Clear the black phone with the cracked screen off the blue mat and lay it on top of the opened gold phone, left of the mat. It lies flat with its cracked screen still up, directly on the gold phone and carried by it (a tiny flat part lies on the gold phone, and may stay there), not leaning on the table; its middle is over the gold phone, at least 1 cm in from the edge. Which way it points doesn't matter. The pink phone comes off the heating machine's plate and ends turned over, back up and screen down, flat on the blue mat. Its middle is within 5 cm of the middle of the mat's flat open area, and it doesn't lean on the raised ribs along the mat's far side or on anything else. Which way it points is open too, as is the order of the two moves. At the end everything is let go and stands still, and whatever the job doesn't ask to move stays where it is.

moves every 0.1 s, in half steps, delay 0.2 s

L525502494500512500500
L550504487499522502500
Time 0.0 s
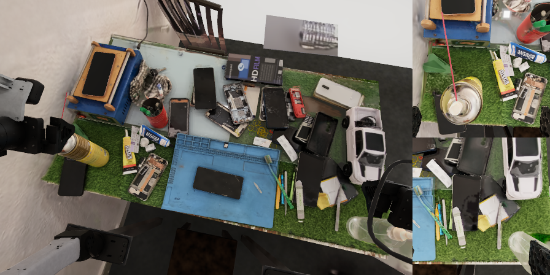C573 R590613254509589544598501478094 L415613289508589545599500483094

L576508481499532502500
L582510475499536502500
L562508476499528502500
L560506476503530503500
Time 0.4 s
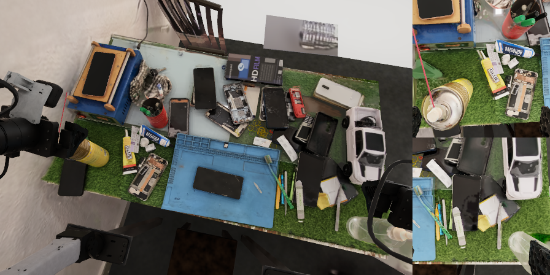C573 R590613254509589544598501478094 L424614287513590542595500470094

L564506475503532503500
L560508476503530503500
L562510476505530503500
L564516477505532503500
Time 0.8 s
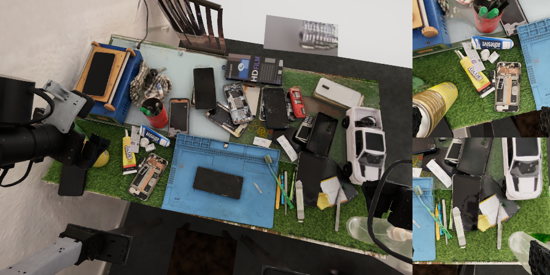C573 R590613254509589544598501478094 L436617284520591537589500454094

L557514479505530503500
L558514483504532501500
L562520484504534501500
L556522486504532501500
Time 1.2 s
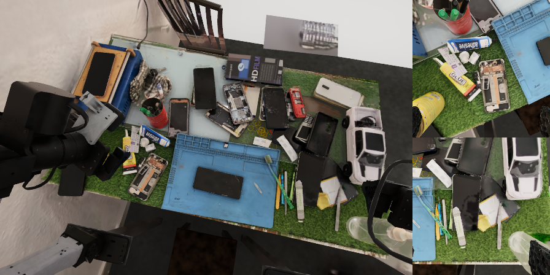C573 R590613254509589544598501478094 L447620280524592532579500439094

L560530485502534501500
L565536487502534501500
L561534488502532501500
L563542490500534502500
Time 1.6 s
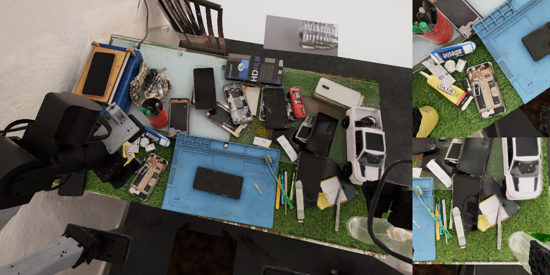C573 R590613254509589544598501478094 L457624277529591528567502425094

L566546491500536502500
L562542490500534502500
L563548488498536500500
L566550485498538500500
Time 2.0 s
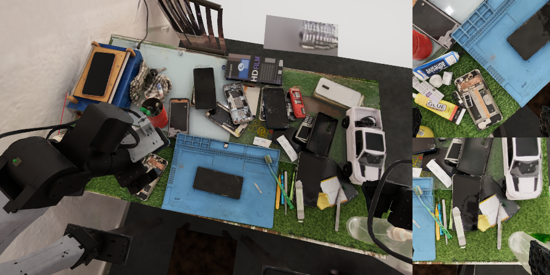C573 R590613254509589544598501478094 L466631275531592523553504415094

L560546485498536499500
L563552482496538499500
L565556481495542497500
L559550481495538497500
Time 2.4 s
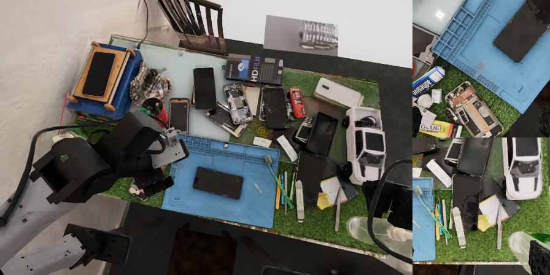C573 R590613254509589544598501478094 L473638273531593519540505409094

L563556480495540497500
L564556477495542497500
L559550479495538497500
L560556476493540498500
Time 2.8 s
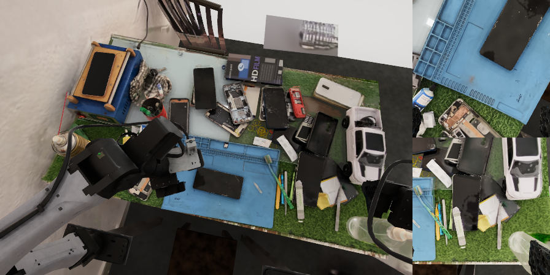C573 R590613254509589544598501478094 L482646272533594512524505403094

L562558476493542498500
L558554475493538498500
L554550476493536498500
L548540477495534495500
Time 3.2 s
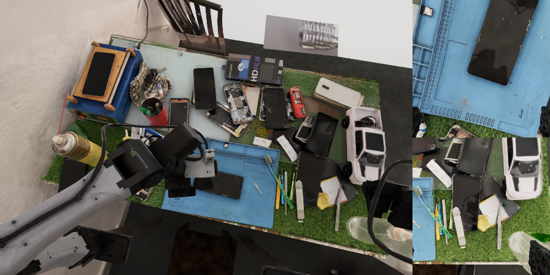C573 R590613254509589544598501478094 L490655270533594505506504400094

L544536478495530495500
L540530479493528496500
L532518481493520496500
L529514484493518496500
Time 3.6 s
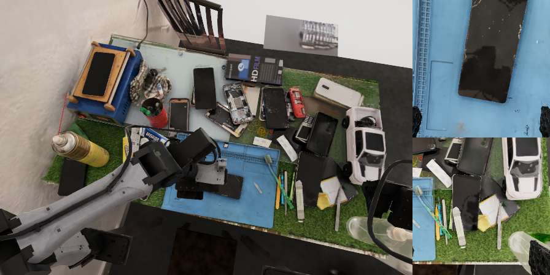C573 R590613254509589544598501478094 L496662268532595500492503400094

L530506486495516495500
L530506488495516495500
L530506486495516495500
L528506487495514495500
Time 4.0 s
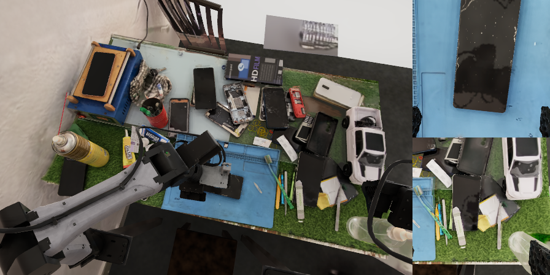C573 R590613254509589544598501478094 L498666267531595497485502401094

L528506487495514495500
L526504487495514495500
L522500488495510495500
L518496489493508496500
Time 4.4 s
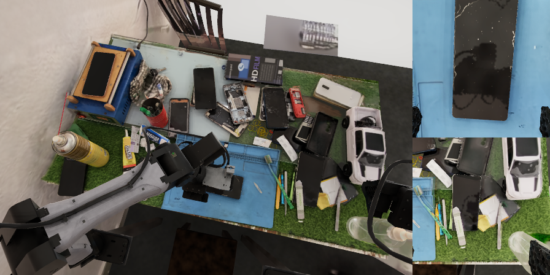C573 R590613254509589544598501478094 L500668266531595496481502402094

L516494490493506496500
L516494490493506496500
L514496488493506496500
L510498489493506498500
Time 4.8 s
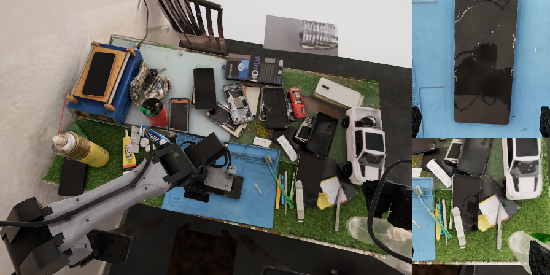C573 R590613254509589544598501478094 L501668267531595496479503402094

L504500491494504500500
L500500492
L497500495
L495500497
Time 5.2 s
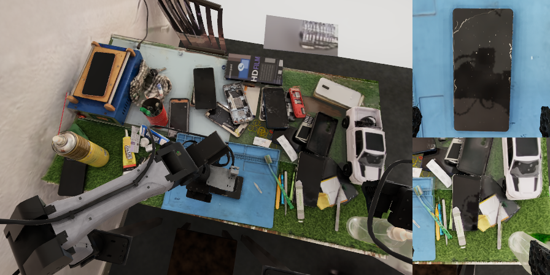C573 R590613254509589544598501478094 L504667266533594493477501403094

L495502497
L496502499
L496502499
L496502499
